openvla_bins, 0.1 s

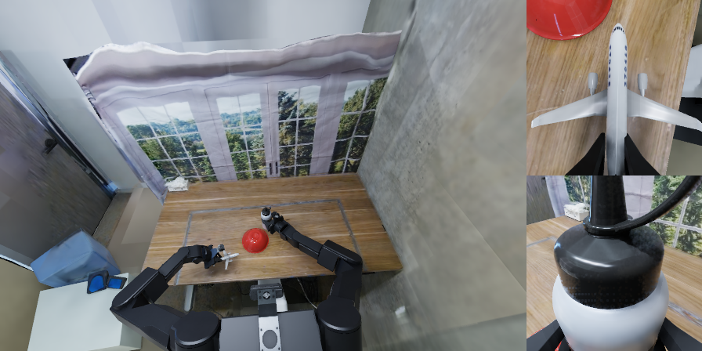R 19 241 1207, -67 -36 65, 72 -54 44, 53. L -232 450 1129, 53 44 72, 31 70 -65, 15. Camera 1227, -3 -68 -74

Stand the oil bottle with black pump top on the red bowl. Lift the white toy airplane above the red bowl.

121 131 125 128 126 126 97 132 124 128 128 131 134 0
